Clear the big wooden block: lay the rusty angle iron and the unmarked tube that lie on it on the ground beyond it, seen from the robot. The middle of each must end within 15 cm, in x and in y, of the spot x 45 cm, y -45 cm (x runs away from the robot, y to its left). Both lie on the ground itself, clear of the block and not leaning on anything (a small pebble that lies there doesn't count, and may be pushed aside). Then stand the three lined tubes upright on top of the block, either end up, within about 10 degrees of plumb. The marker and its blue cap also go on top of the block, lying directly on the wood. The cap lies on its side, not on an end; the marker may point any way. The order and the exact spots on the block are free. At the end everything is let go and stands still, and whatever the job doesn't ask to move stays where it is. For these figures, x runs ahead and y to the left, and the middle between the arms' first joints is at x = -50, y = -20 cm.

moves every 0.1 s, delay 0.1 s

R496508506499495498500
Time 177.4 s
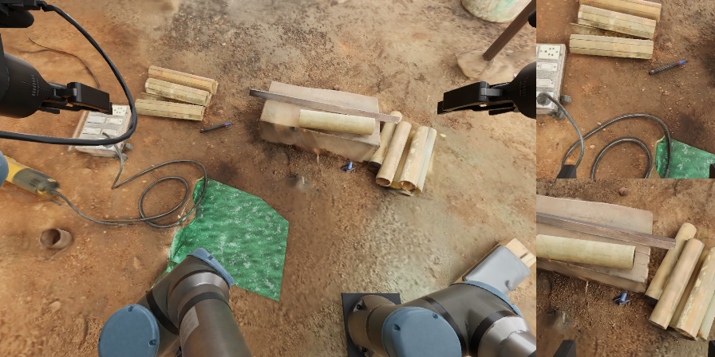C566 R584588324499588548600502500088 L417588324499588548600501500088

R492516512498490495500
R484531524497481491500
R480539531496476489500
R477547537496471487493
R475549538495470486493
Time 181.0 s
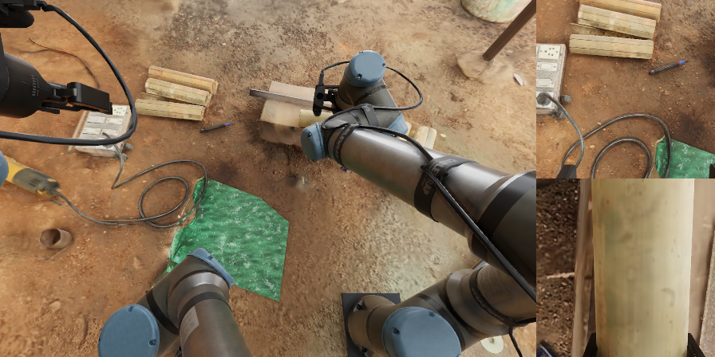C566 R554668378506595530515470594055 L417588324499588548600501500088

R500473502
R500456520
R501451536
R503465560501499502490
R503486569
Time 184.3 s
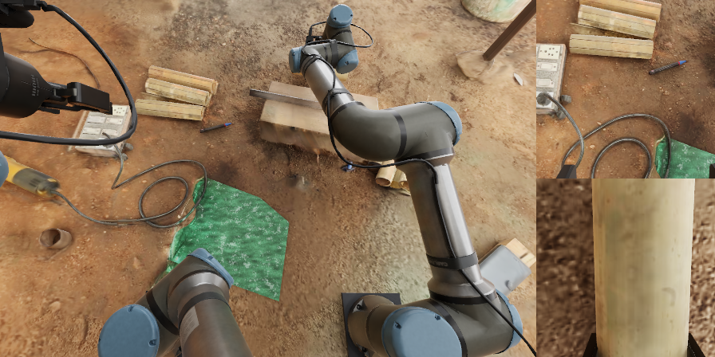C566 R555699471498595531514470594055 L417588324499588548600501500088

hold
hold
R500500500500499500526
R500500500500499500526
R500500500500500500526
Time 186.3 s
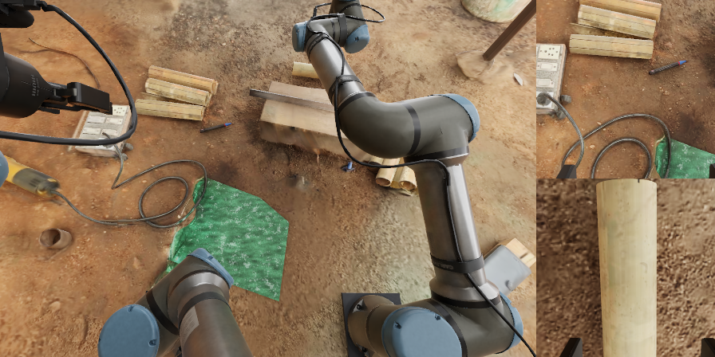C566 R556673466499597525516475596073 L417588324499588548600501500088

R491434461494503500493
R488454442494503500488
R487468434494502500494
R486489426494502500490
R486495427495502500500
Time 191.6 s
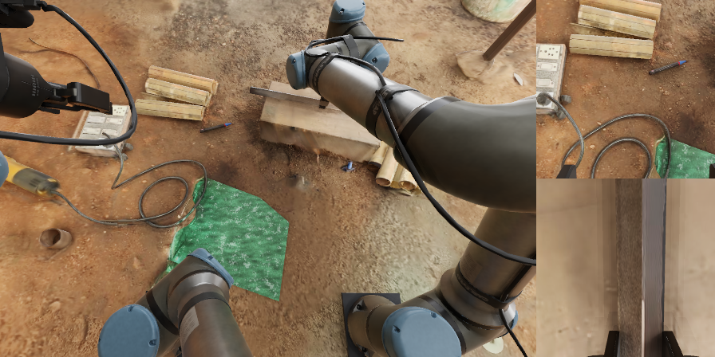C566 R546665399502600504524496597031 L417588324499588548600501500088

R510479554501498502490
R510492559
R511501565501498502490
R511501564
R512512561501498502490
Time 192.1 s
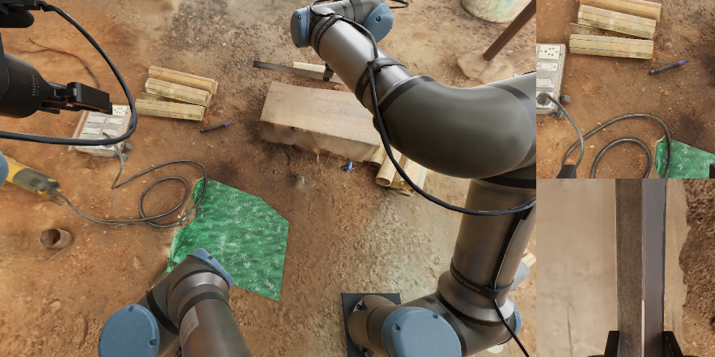C566 R550658423499600505522495597031 L417588324499588548600501500088

R511523557
R508542542
R505552529
R502562512
R500562506
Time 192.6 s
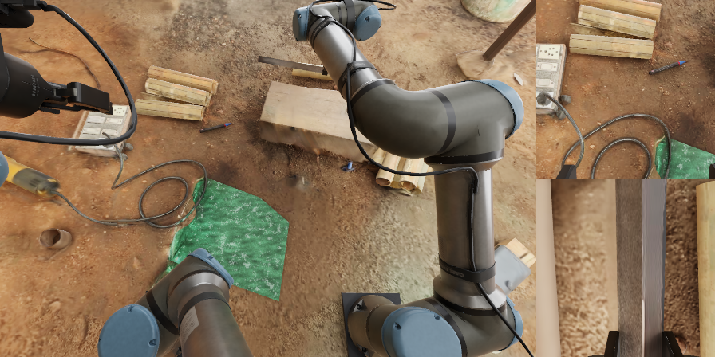C566 R553677444498600505521495598031 L417588324499588548600501500088

R499554501
R499545500
R499524501
R500510500
hold
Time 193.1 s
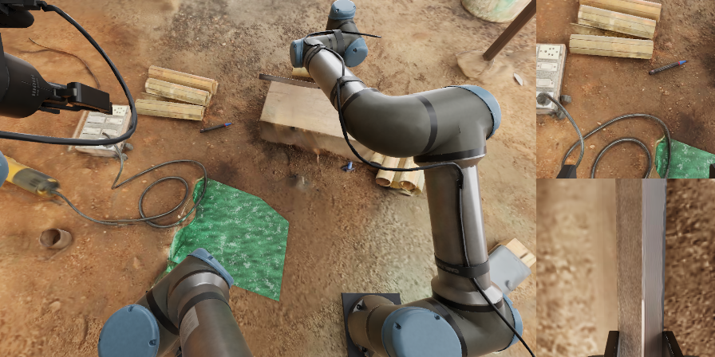C566 R553694444498600505521495598031 L417588324499588548600501500088

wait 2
R499508501
R499516501
R500522500
R500521499
R500516499
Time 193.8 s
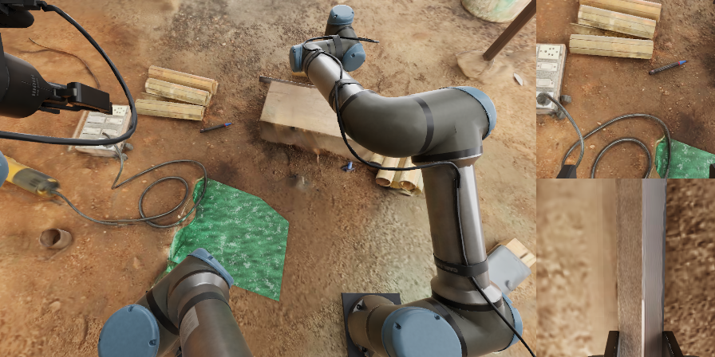C566 R553698444498600506521495598031 L417588324499588548600501500088

R500511499
R500506499
R500503499
hold
hold
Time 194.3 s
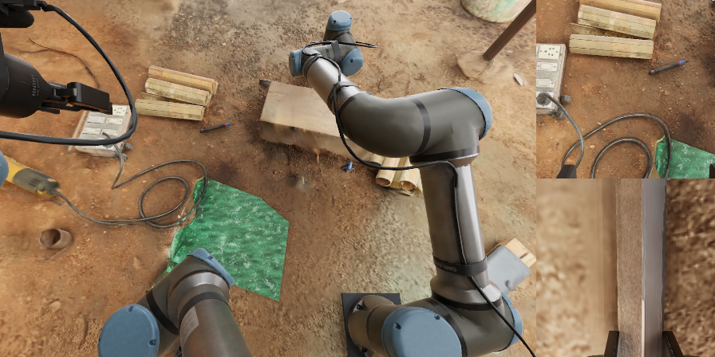C566 R553702444498600506521495598031 L417588324499588548600501500088

hold
R500500500500499501517
R500499500500499501517
R500499500500500500517
R500500500500500500512
hold
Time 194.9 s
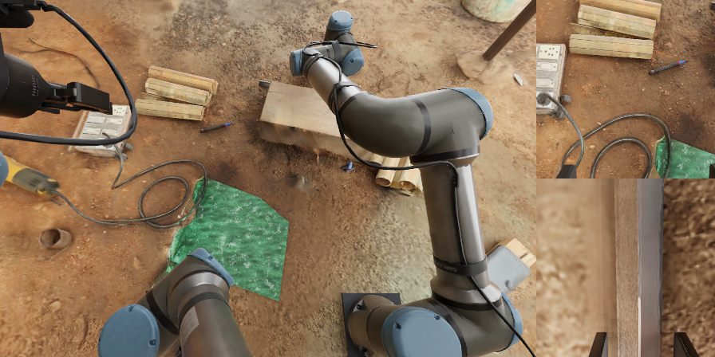C566 R554702444498600506521495598048 L417588324499588548600501500088

hold
hold
hold
R500484500
R500469500
R500442501
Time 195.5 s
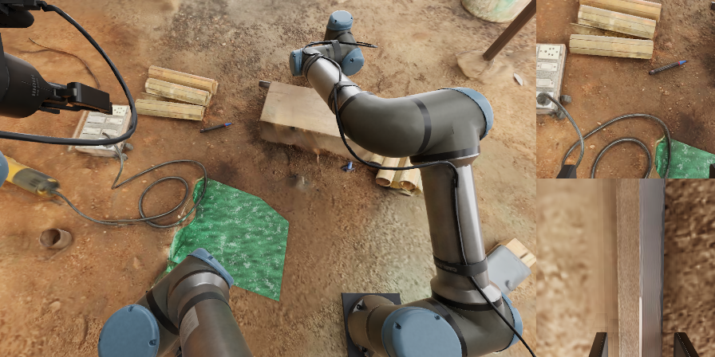C566 R553700444497600505520496598048 L417588324499588548600501500088

R499426502
R493416499
R488416495
R474427489501506501500
R464438485501512501500
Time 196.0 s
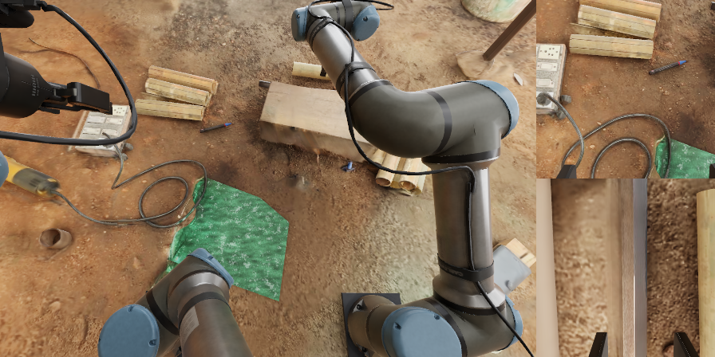C566 R550665442497600505521495598048 L417588324499588548600501500088

R455458481502523501500
R453471480502530502500
R447485477503536502500
R442490475502536502500
R435498471502536502495
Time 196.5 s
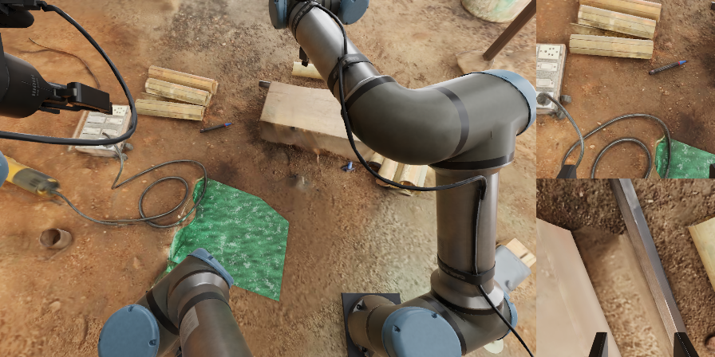C566 R530653433498600509558494581048 L417588324499588548600501500088

R434500471502536502495
R432503470503536502494
R432502471503536502500
R432503470503535502500
R432502470502535502500
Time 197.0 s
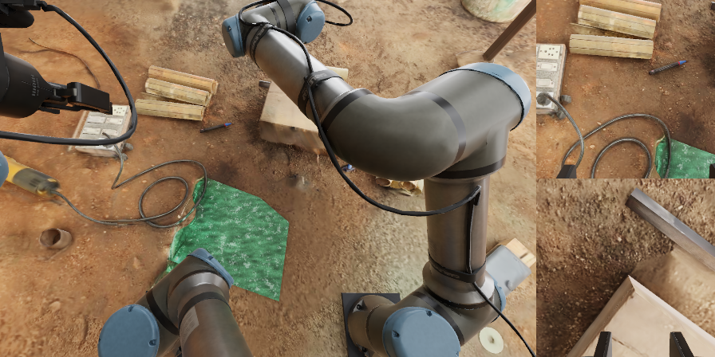C566 R498655418501599513595495531042 L417588324499588548600501500088

R432503469502536502500
R432503470502536502500
R432504469503536502500
R431506470502536502500
R435511471502536502500
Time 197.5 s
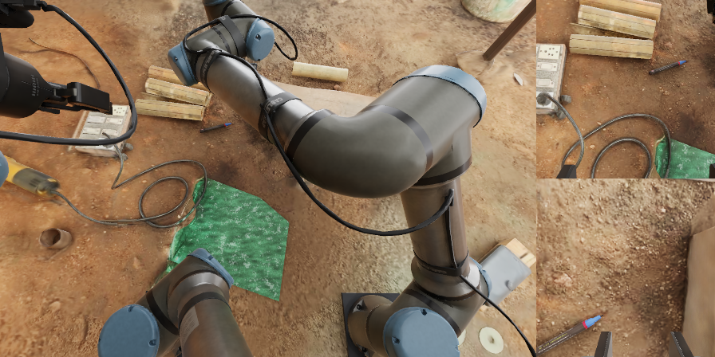C566 R471656405506599514598497481042 L417588324499588548600501500088

R440516475502536502500
R452525479502535502500
R459531484502536502500
R473540490502535502495
R481545494503535502495
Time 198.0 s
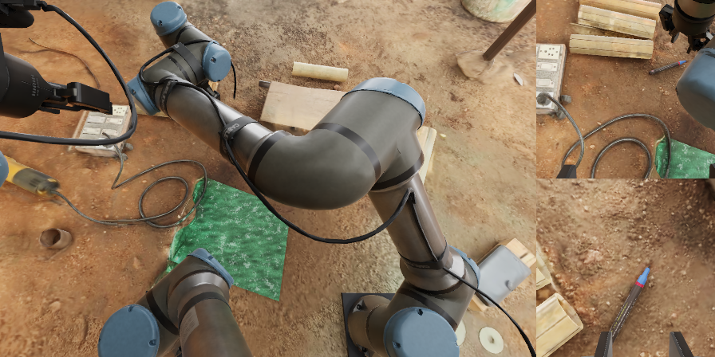C566 R446668394511599512568502427042 L417588324499588548600501500088

R492543499502528502495
R497538500501522501500
R500521501500511500500
R501509501500505500500
hold
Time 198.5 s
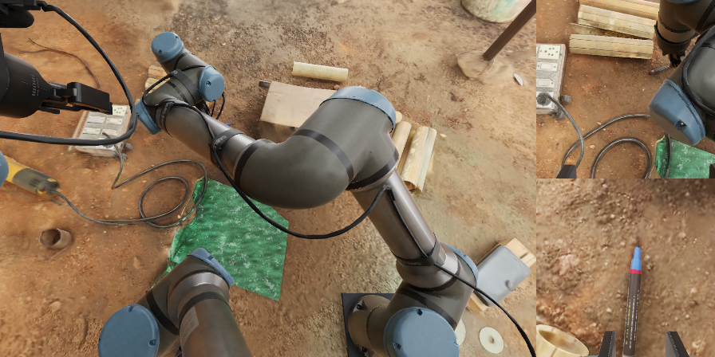C566 R445681393513599511543504410037 L417588324499588548600501500088

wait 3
R500514503500504500500
R500527505500509500500
R502539507500509500500
R503541506500505500500
R504534504
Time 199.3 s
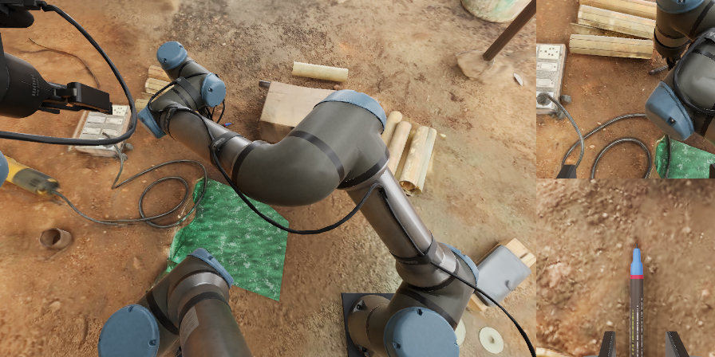C566 R445693396513599510535505406037 L417588324499588548600501500088

R504527502
R503515501
R502511501
R501504500500500500463
R500501499500500500463
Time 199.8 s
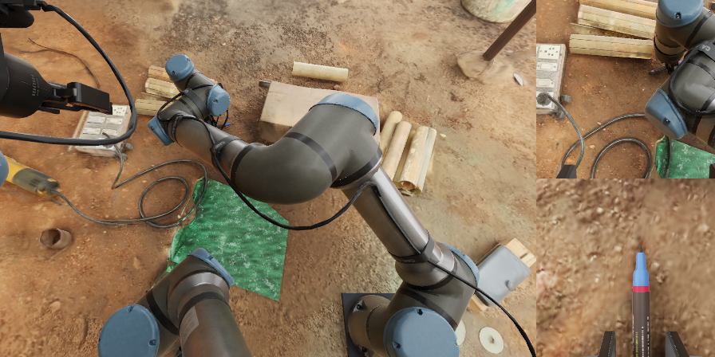C566 R446700396513599510535505406037 L417588324499588548600501500088

R500500499499500500463
R500499499500500500480
R500499500500500500488
R500500500500500500488
R500499500500500500488
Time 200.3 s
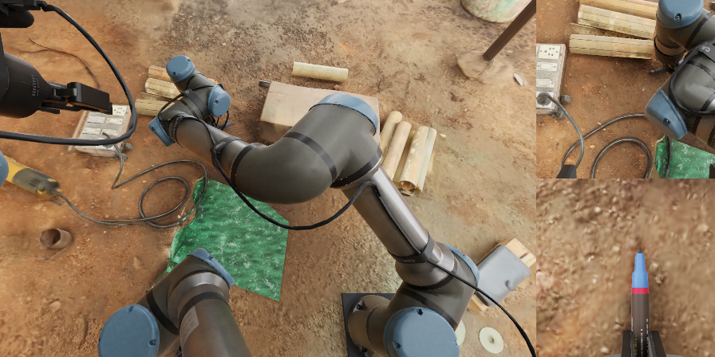C566 R446700396513599509535504406012 L417588324499588548600501500088

hold
hold
hold
hold
R500484499
R499470497
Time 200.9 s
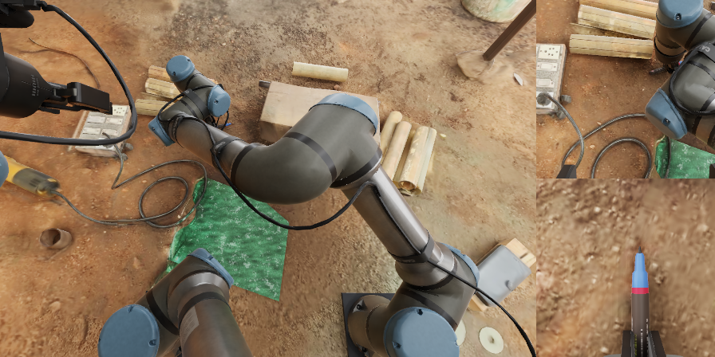C566 R446700396513599509535504406012 L417588324499588548600501500088

R498445497500497500490
R497431497501494500490
R503420498501489499490
R509420498501486498490
R533434497501483498490
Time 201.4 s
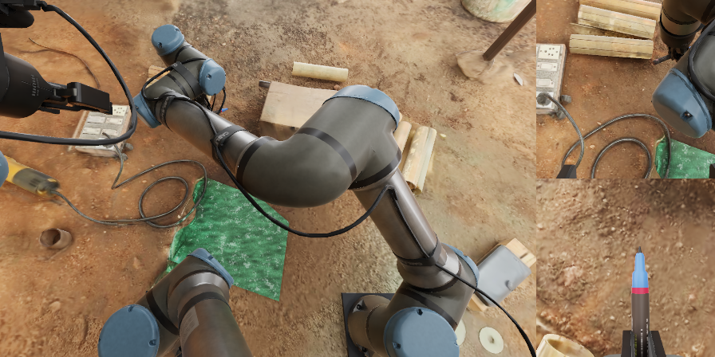C566 R447671395514598511545504411012 L417588324499588548600501500088

R553450496501482498490
R573476494501484499490
R575490494501485499490
R580501493501487499490
R579500493502486498490
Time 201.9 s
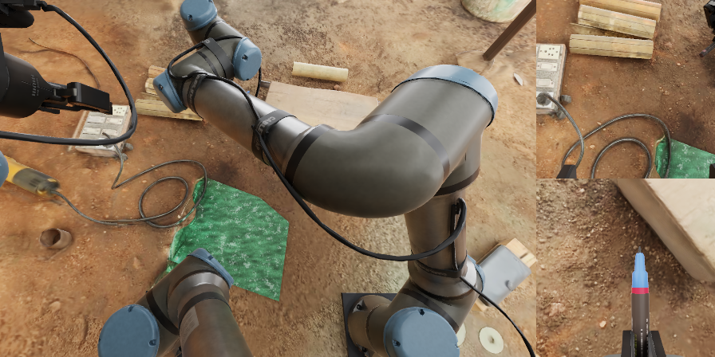C566 R477659393513598516566504425012 L417588324499588548600501500088

R580501493502487498490
R580501493501486498490
R580502493501487499490
R579502492501486499490
R579501492501486499490
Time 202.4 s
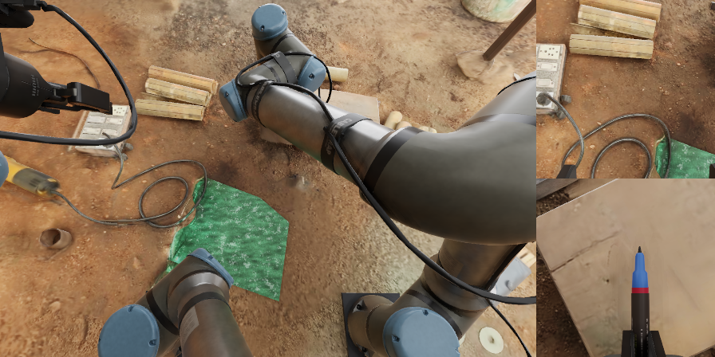C566 R510660391512597520579503439012 L417588324499588548600501500088

R579501492501486498490
R580502493501487498490
R579502492501487498490
R579502493501486499490
R579502492501486499490
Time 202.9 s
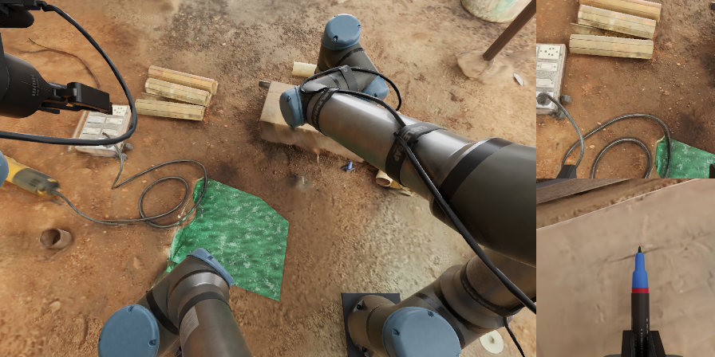C566 R549661388509597524591501459012 L417588324499588548600501500088

R576502493501487499490
R574502493501488498490
R557501495500490499490
R543501495500492499490
R520500498500496500490
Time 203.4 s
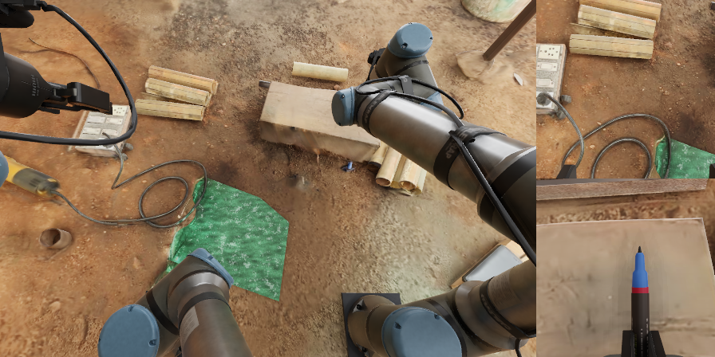C566 R579662386507596526597500476012 L417588324499588548600501500088

R509500499
hold
hold
R500509500
R500518499
R500520499
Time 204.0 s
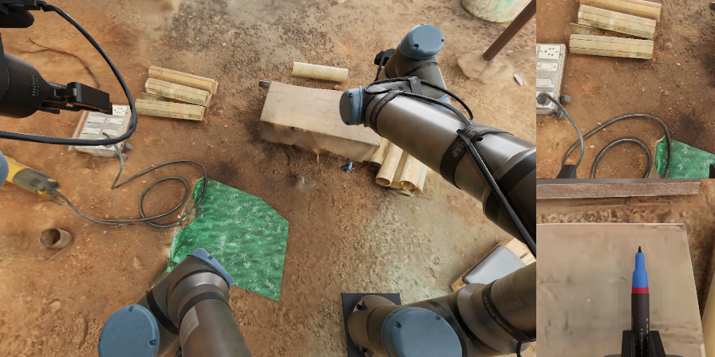C566 R581663386506596527597500477012 L417588324499588548600501500088

R500515499
R500507500
R500504500
hold
hold
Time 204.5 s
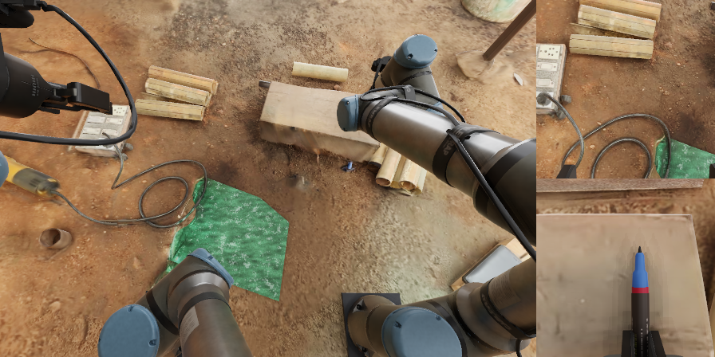C566 R581668386506596527597500477012 L417588324499588548600501500088

hold
hold
hold
R499499500500500500518
R499499499500500500518
R499499499500500500518
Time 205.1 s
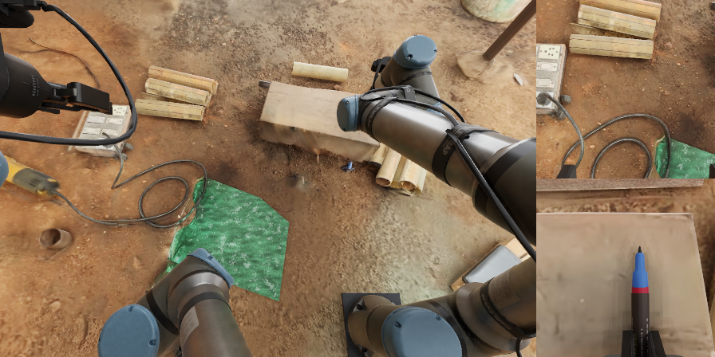C566 R581668386506596526597500477016 L417588324499588548600501500088

R500499500500500500510
hold
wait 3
R498487493502501499500
R495475485504502498500
R488474459507503497500
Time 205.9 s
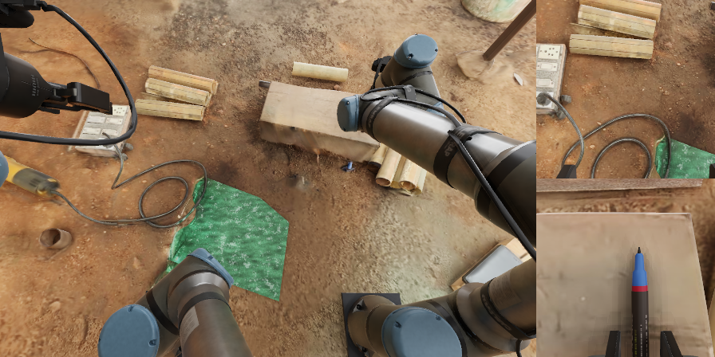C566 R581665384507596528597500477030 L417588324499588548600501500087

R482481440507503497500
R478491425507503497500
R478495425507503497500
R480516429508503496500
R483531435509503496500
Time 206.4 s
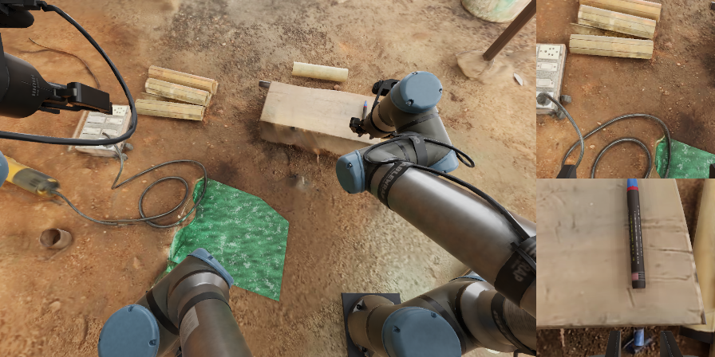C566 R573659356513592538596498472030 L417588324499588548600501500087

R493555467506502497500
R502566494503501499500
R509562515
R509548514
R505524510
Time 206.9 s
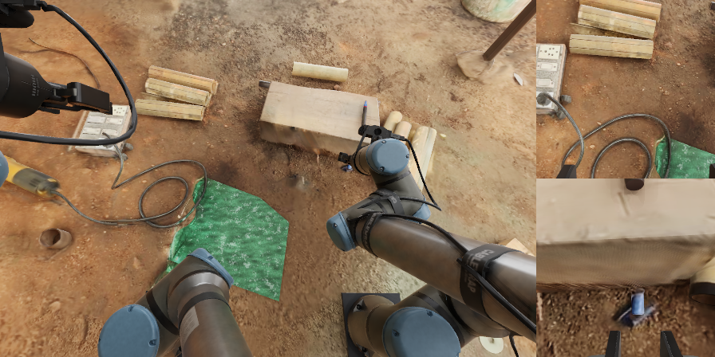C566 R572684348516588544595498470030 L417588324499588548600501500087

R502511504
hold
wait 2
R503512506
R505523513
R507535518
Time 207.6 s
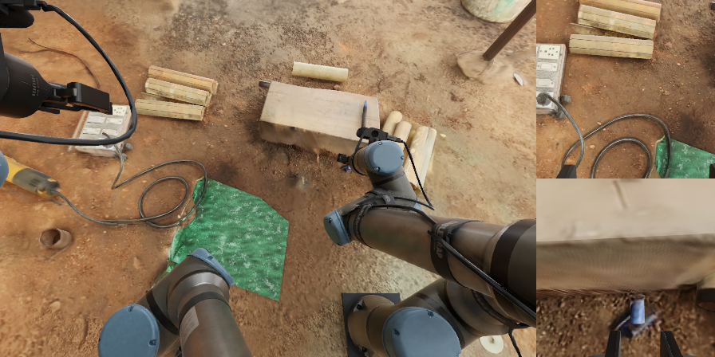C566 R573690351516589544595498470030 L417588324499588548600501500087

R508538519
R507533515
R505525512
R503514506
R502509504
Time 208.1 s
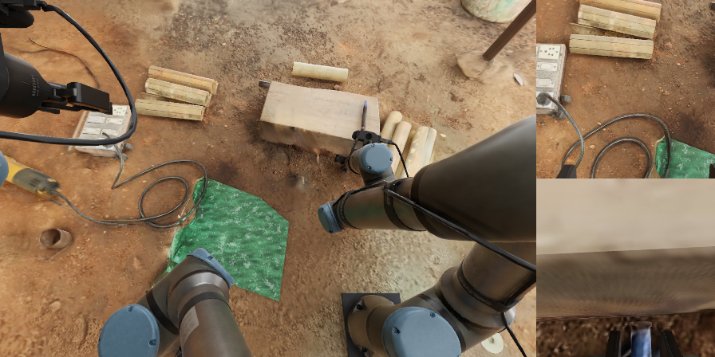C566 R575702357516589544595497470030 L417588324499588548600501500087

R501503501500500499470
R500500500500500499470
R500499499500500499470
R500500499500500500486
R501501499500500500486
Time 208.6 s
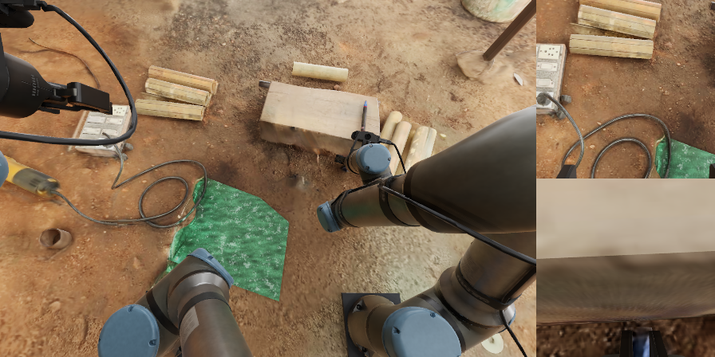C566 R576703358517588544595497470014 L417588324499588548600501500087

R501500500500500500486
hold
hold
hold
hold
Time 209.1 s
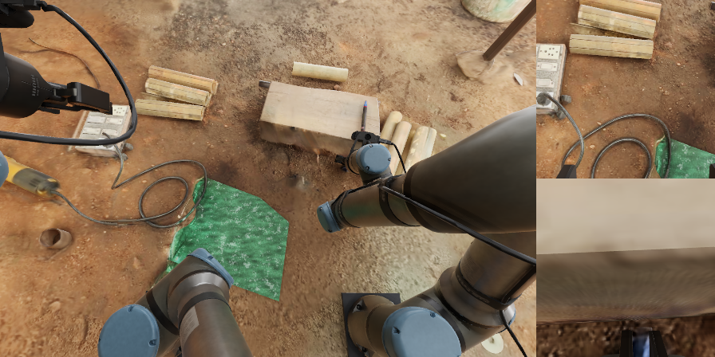C566 R576703358517588543595497470014 L417588324499588548600501500087

R498488493
R496475485
R494451478
R494436479
R496423486
R498421494
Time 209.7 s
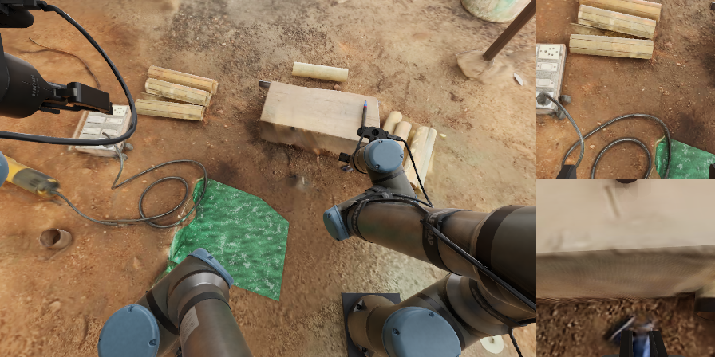C566 R574682350517589543595497470014 L417588324499588548600501500087

R495427516501499500490
R490436532503497500490
R484467555504495500490
R481491565505495500490
R483509561504495500490
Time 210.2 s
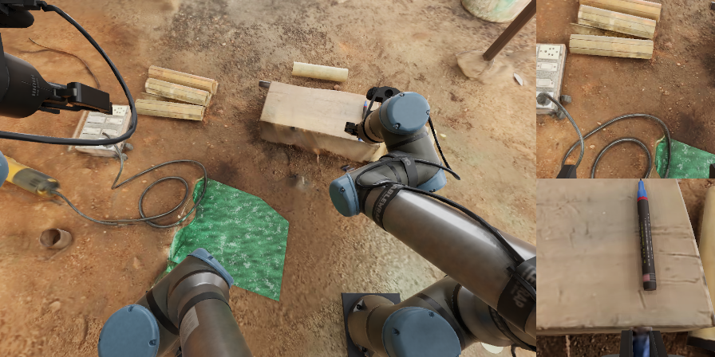C566 R570659363515587547596498473014 L417588324499588548600501500087

R487507548504496500490
R494504524502498500490
R497502510
hold
hold
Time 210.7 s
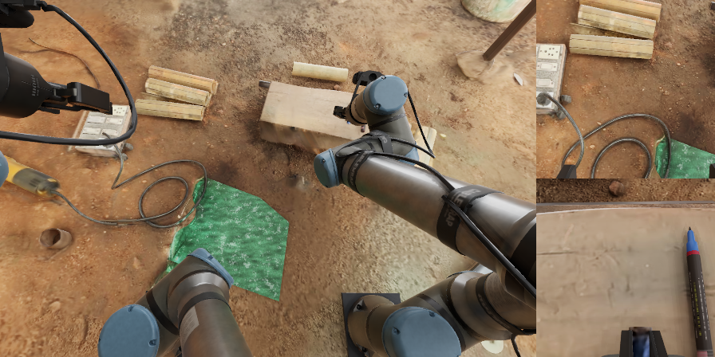C566 R565661378513585551597499477014 L417588324499588548600501500087

hold
R500509500
R500518500
R500520500
R500514500
R500506500
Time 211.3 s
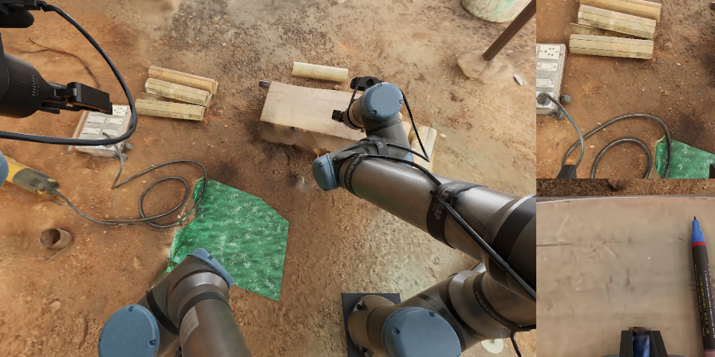C566 R565666378513585551597499477014 L417588324499588548600501500087

R500503500
hold
hold
hold
R500501499500500500519
R500500499500500500519
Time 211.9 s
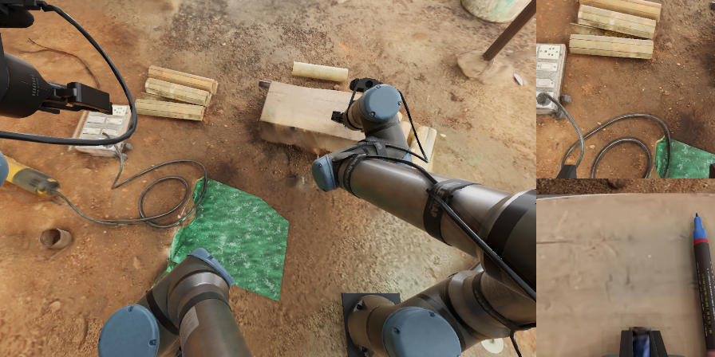C566 R565667378513585551597499477014 L417588324499588548600501500087

R499499499500500500519
R499499500500500500510
hold
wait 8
R498488493501499500500 L499508508499496498500
R496476486502498500500 L498516516498493496500
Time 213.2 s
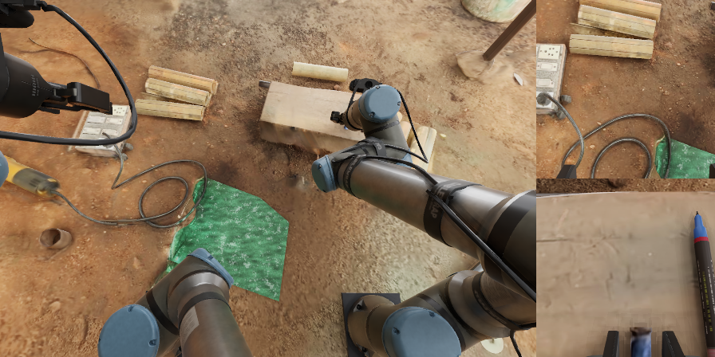C566 R565666378513585552597499477033 L417588324499588548600500501087

R498458470506491501511 L496532531495486492500
R501450461511486501511 L495541540493481490500
R510446450514481501521 L494551549492477488500
R518450448515481501511 L494553550492476488500
R526454444514481501520 L493555552492476487500
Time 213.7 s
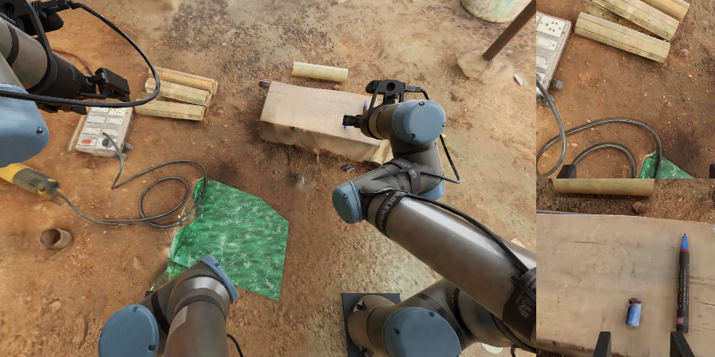C566 R567644360499575566600503498053 L414607342501592539594486530087

R528455444515481502511 L494555552491475487500
R528456443514482502520 L493554553491475487500
R528456444515481502511 L494553553491475487500
R527458445514482501519 L494553553492476487495
R527459446514482501510 L494553553492476487495
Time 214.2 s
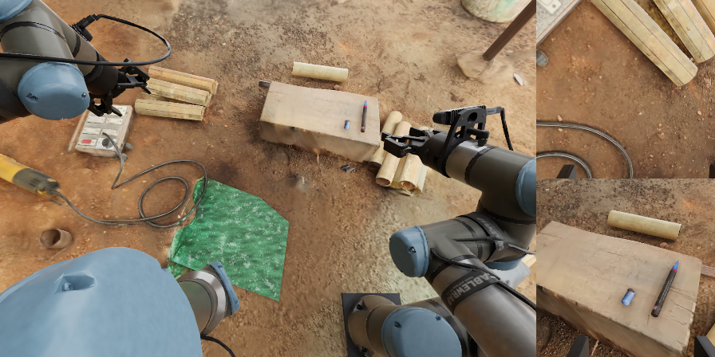C566 R579626338477559577597504525073 L411629363506596529574476563087

R521468457511486501514 L494554553492475487495
R517475467508489501506 L494553553492475487500
R508488484504495500505 L494554553492475488500
R504495493 L494554553492476487500
L494552551492476488500
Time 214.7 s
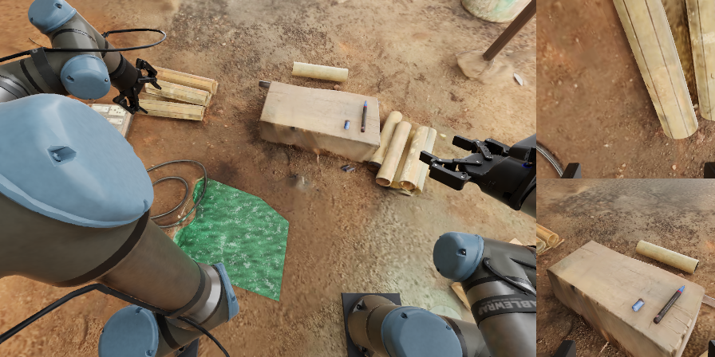C566 R587613322463548580591500542088 L407655390517596521535474590082

L495549549492477488500
L496538538494482491500
L498529529495487493500
L499515513498494496500
L499507506499497498500
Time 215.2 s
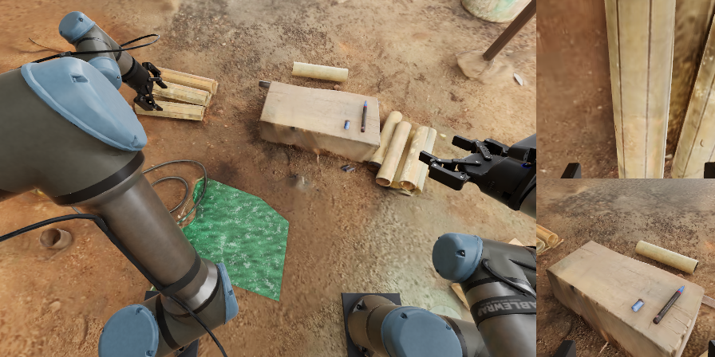C566 R587613322463548580591500542088 L405671405525595518508479598082

hold
hold
hold
L498513504
L497528507
L495543510
